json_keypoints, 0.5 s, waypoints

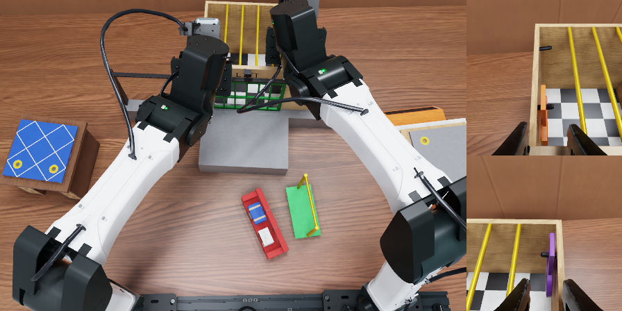R 511 -88 251, 83 -4 -55, -5 -100 0, 25. L 452 74 252, 84 -6 -54, -7 -100 0, 25. Camera 32 31 893, 33 0 -94, -2 -100 0
{"right": {"points": [410.5, -83.0, 316.6, 511.7, -66.2, 250.5, 509.4, -110.6, 250.6]}, "left": {"points": [351.5, 81.2, 316.4, 450.7, 51.4, 251.7, 454.0, 96.1, 251.7]}}

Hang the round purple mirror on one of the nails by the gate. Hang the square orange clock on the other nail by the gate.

{"right": {"points": [415.6, -82.5, 321.2, 518.4, -66.5, 257.5, 515.8, -110.3, 257.3]}, "left": {"points": [351.6, 80.6, 317.5, 451.0, 51.3, 253.2, 454.3, 94.8, 253.2]}}
